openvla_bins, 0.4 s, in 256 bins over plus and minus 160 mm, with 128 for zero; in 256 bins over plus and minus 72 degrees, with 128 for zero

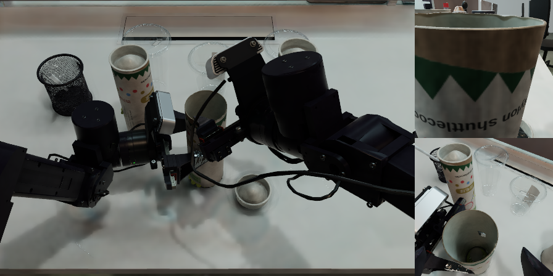R 24 -45 622, -51 -24 82, 80 -48 35, 83. L 0 -1 727, 98 -14 15, 21 79 -58, 65. Camera 702, -1 -59 -81

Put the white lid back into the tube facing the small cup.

167 193 168 129 131 132 244 128 128 128 128 128 128 69
